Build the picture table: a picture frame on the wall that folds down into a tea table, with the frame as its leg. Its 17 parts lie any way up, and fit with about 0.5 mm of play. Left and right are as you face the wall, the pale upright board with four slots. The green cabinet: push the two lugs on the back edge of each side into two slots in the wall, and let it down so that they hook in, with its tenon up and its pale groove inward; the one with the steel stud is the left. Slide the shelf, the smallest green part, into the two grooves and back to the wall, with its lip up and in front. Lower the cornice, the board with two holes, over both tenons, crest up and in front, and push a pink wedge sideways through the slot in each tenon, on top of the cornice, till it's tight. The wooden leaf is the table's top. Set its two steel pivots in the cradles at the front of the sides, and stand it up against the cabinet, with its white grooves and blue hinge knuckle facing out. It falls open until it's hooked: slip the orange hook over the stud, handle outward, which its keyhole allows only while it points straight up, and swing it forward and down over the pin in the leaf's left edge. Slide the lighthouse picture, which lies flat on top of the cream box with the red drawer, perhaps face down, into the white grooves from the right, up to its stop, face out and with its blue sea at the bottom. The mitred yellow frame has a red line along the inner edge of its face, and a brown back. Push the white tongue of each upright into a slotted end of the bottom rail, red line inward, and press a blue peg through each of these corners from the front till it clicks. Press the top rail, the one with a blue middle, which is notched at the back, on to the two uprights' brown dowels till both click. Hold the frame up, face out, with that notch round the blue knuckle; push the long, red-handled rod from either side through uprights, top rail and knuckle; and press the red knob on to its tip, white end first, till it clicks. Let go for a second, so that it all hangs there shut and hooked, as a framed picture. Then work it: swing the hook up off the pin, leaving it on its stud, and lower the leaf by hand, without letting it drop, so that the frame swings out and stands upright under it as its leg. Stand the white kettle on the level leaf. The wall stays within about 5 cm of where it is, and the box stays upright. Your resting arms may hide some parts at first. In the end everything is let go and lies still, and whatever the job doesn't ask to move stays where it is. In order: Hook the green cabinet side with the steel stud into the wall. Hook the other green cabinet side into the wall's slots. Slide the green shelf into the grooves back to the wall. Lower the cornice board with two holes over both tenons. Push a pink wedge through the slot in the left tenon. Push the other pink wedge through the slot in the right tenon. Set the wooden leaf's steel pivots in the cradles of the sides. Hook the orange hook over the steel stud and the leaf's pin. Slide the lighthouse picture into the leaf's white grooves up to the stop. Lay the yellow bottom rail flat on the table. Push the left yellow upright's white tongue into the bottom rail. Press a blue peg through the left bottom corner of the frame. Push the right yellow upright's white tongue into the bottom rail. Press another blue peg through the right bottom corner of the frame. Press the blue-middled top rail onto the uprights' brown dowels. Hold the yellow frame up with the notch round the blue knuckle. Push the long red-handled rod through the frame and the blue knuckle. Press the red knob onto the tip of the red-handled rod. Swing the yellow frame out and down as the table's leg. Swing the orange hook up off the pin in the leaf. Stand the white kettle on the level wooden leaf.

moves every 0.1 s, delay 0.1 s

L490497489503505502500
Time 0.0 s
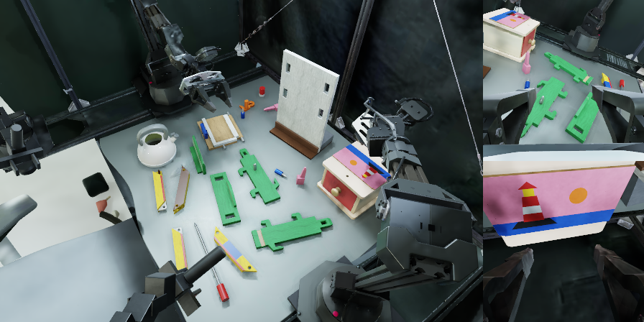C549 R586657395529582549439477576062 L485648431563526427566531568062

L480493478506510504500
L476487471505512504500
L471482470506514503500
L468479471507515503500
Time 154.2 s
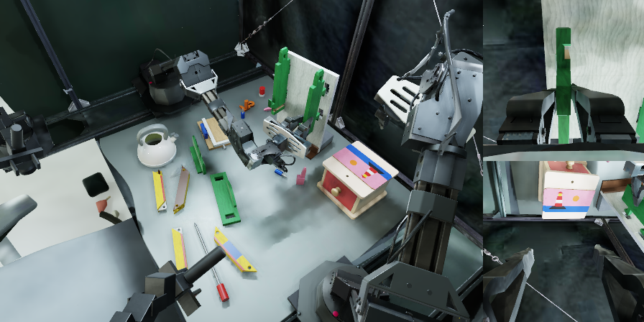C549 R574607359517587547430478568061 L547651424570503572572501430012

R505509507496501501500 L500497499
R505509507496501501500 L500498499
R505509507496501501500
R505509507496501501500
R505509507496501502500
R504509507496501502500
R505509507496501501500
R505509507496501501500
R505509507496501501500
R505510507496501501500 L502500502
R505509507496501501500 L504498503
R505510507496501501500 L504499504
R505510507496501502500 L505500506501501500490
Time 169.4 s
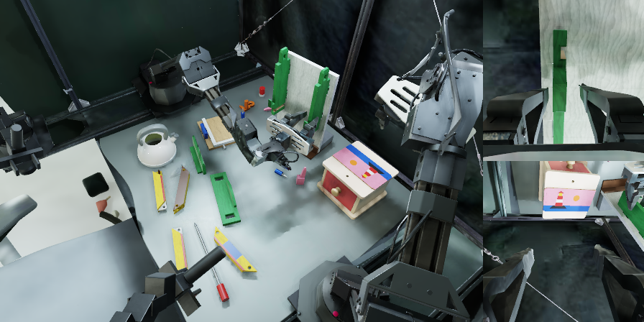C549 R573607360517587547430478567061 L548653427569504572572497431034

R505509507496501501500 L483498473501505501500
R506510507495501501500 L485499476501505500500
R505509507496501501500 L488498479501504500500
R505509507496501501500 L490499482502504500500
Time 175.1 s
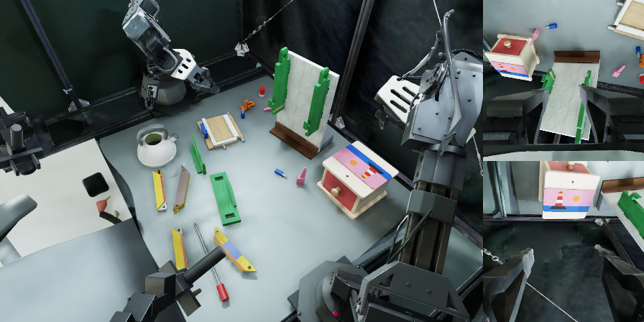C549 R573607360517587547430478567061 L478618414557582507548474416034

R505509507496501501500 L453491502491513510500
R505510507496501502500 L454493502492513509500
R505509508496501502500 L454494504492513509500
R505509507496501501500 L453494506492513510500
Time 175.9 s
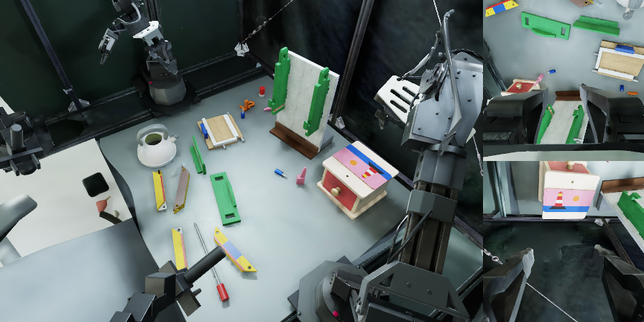C549 R573607360517587547430478567061 L452611424535591478538465414034

R505509507496501501500 L456498511493514510500
R505509507496501501500 L455499512494514511500
R505509507496501501500 L457499512494513510500
R504509507496501501500 L458500513494513510500
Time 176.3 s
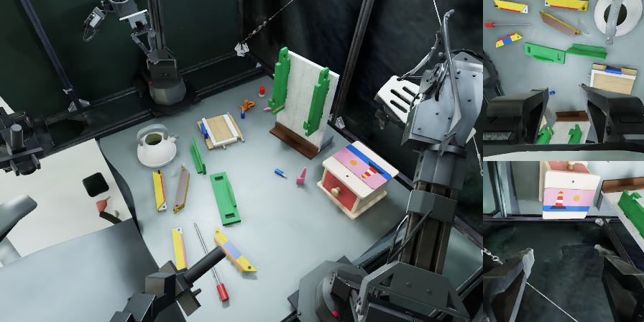C549 R574607359517587547430478568061 L440609431520592466533461414034

R504509507496501502500 L459501514495514510500
R504509507496500502500 L461501513495513510500
R505509507496500501500 L470504507498511507500
R505509507496501501500 L474504504498510505500
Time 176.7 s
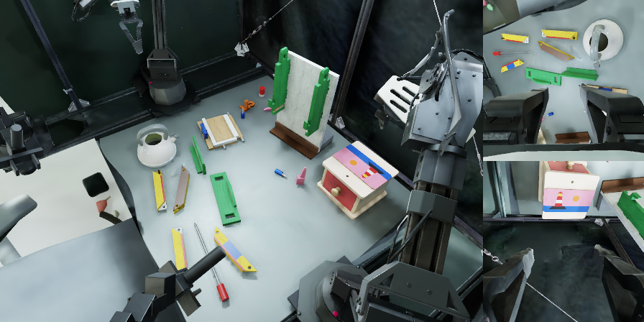C549 R573607360517587547430477567061 L430607438507590457529457414034

R506510507495501501500 L476505503499509505500
R506509506496501501500 L477504504499509505500
R506509507496501501500 L479505502500508504500
R506510507496501501500 L481505500500508503500
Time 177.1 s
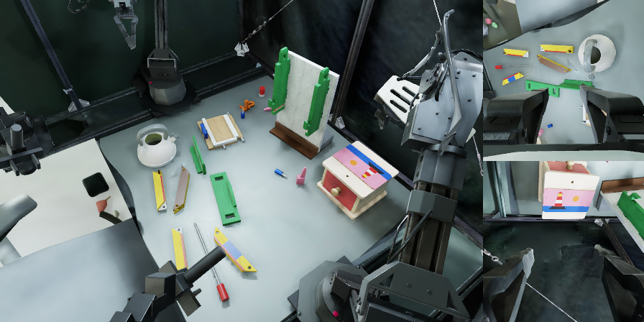C549 R573607360517587547430478567061 L426606442499589454527456415034

R506509507496501501500 L483505499500507502500
R505509507496501501500 L484506498501507502500
R506510507495501501500 L484506498501507502500
R506509507496501501500 L484506498501507502500
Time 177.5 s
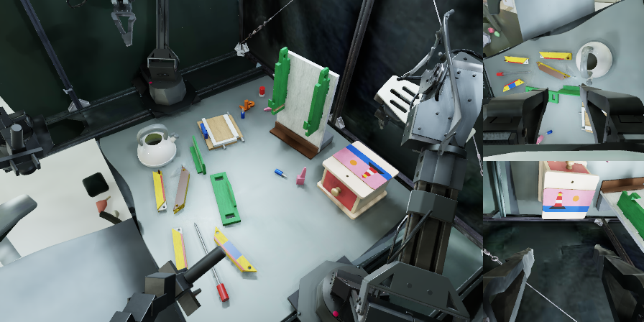C549 R573607360517587547430478567061 L423606444495588452526455415034

R505509507496501501500 L485506497501507502500
R506510507496501501500 L487505494501506501500
R505509507496501501500 L490506493501505500500
R505509506496501501500 L490507492502505500500
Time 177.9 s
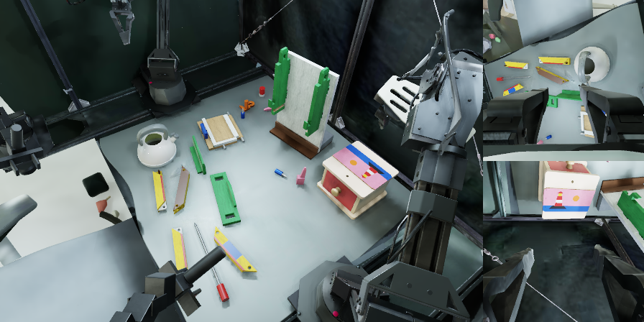C549 R573607360517587547430478567061 L422606445493587451525454415034

R505509506496501501500 L490506492502505500500
R505509507496501501500 L491506493502504500500
R505509507496501502500 L491506493502505499500
R505510506496501501500 L491507492502505499500
R505509506496501501500 L491506492502505500500
R505509506496501501500 L492506493503504500500
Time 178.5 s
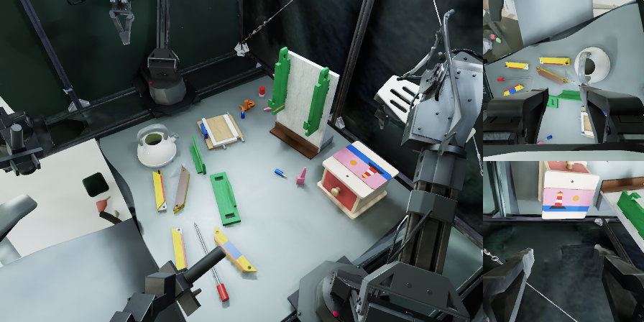C549 R573607360517587547430477567061 L421606445493587451525454415034

R505509506496501501500 L492506493502504500500
R505509507496501501500 L492506492502504499500
R505509507496501501500 L492505492502504499500
R505510507495501502500 L492506492502504499500
R505509506496501502500 L492506492502505500500
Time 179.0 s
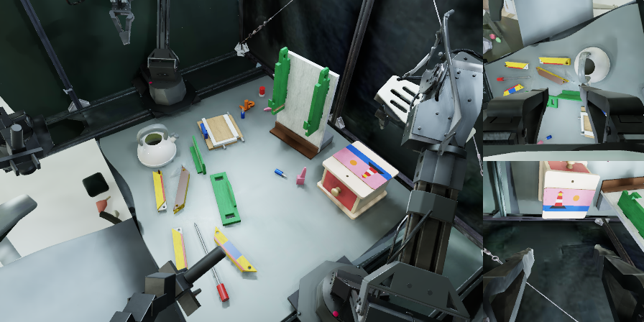C549 R573607360517587547430478567061 L421606445493587451526454415034

R505509507496501501500 L491506492502505500500
R506509507496501501500 L492506492502505500500
R506509507496501501500 L492505492502504499500
R506509507496501501500 L493506492502504499500
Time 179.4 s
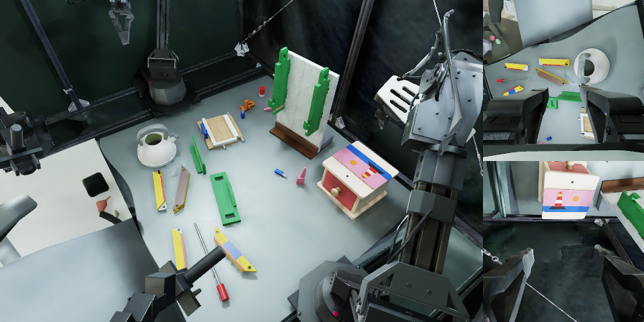C549 R573607360517587547430477567061 L421606445492587451525454415034

R506509507496501501500 L493505492502504499500
R506509507496501501500 L492505492502505500500
R505509507496501501500 L492506492502505499500
R506509507496501501500 L492506492502504499500
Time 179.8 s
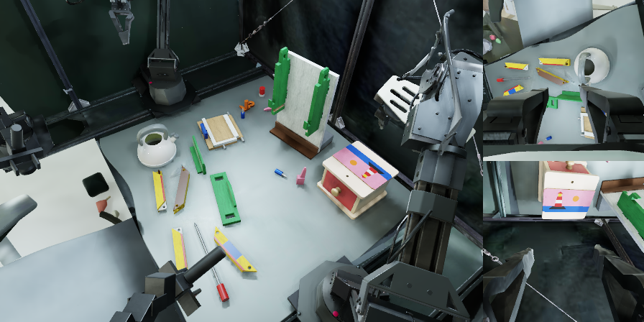C549 R573607360517587547430477567061 L421606445492587451525454415034

R506509507496501501500 L493506492502504499500
R506509506496501501500 L493506492502504499500
R506509507496501501500 L492505493502505500500
R501510521495497501500 L492505493502505500500
R496511536494492501500 L492506492502504500500
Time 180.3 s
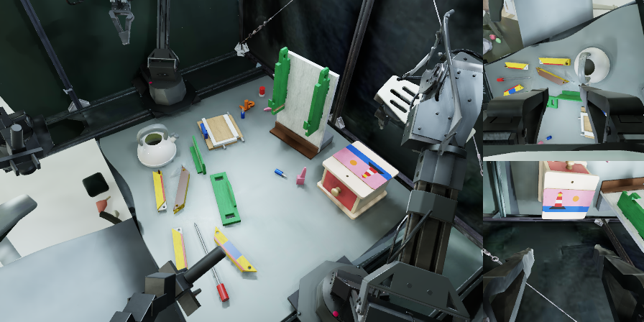C549 R573607360517587546429478567061 L421606445492587451525454415034

R492510546493489500500 L493505492502504499500
R494508536494492500500 L493506492502505499500
R492508535495492500493 L493506492502504499500
R489510538495492500493 L492506492502504499500
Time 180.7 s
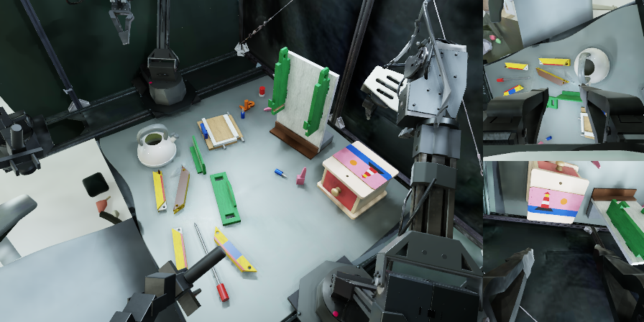C549 R569608371511589544422480559059 L421606445492587451525454415034

R485511544495490499500 L493506492502504499500
R489510534496492499500 L491506492502505499500
R487511532497493499500 L491506492502505500500
R485512535497492499500 L491506492502505500500
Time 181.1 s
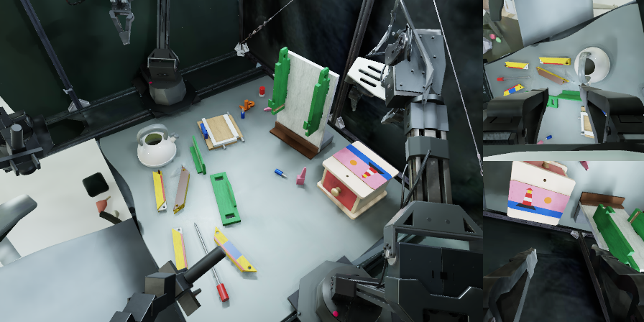C549 R564610381507590543416483551055 L421606445493587451526454415034

R479514540496490499500 L491506492502505500500
R485512530496493499500 L493507492503504499500
R483512529497493498493 L493506492502505499500
R480514531497492498493 L493506492502504499500
